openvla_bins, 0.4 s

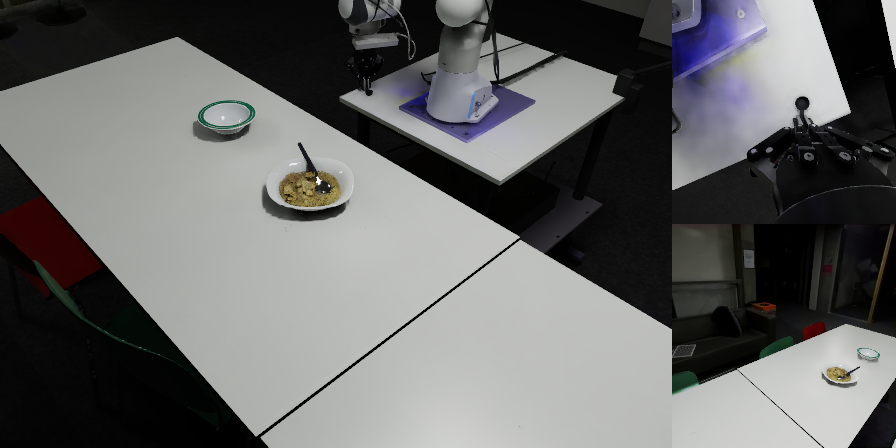R 91 -426 1857, 5 85 52, -95 20 -23, 6. Camera 909, 0 -76 -65

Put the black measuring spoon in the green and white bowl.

128 103 107 120 135 120 0
